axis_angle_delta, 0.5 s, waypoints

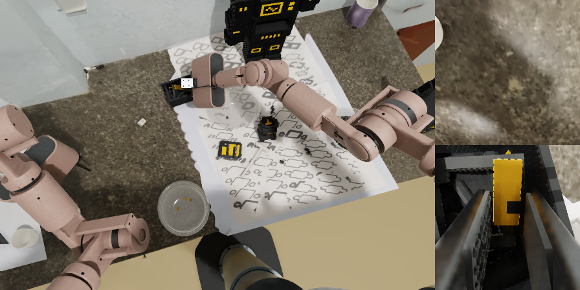R 674 59 47, 45 51 -73, 89 -19 42, 16. L 424 407 122, 0 -2 -100, 66 -75 1, 82. Camera 214 64 833, 29 -7 -96, -25 -97 0

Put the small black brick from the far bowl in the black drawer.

right position: 0.0 0.1 0.1; rotation: 0.45 0.89 0.00 0.3; gripper: 2.0
left position: 0.0 0.0 0.0; rotation: 0.04 0.94 -0.34 0.1
